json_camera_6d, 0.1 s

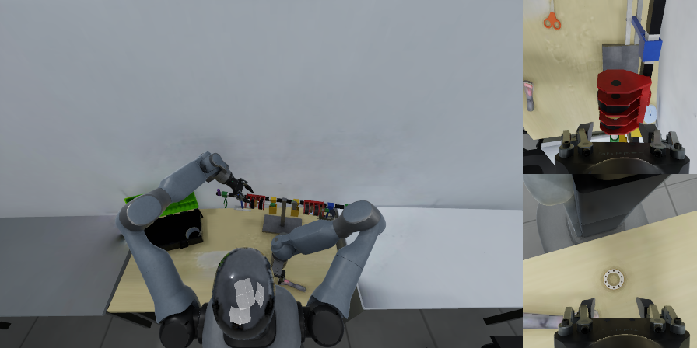R 56 542 1087, -11 79 60, -95 -25 16, 55. L -51 118 1103, 61 56 57, 16 -79 60, 62. Camera 1242, -3 -68 -74
{"right": {"position": [0.056, 0.542, 1.087], "rotation": [-0.276, 0.552, -0.787, -0.954, -0.255, 0.156], "gripper": 0.055}, "left": {"position": [-0.051, 0.118, 1.103], "rotation": [-0.780, 0.271, 0.565, 0.160, -0.786, 0.597], "gripper": 0.062}}

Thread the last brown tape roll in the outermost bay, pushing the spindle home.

{"right": {"position": [0.050, 0.547, 1.088], "rotation": [-0.266, 0.544, -0.796, -0.960, -0.227, 0.165], "gripper": 0.056}, "left": {"position": [-0.051, 0.118, 1.103], "rotation": [-0.781, 0.270, 0.564, 0.160, -0.785, 0.598], "gripper": 0.063}}
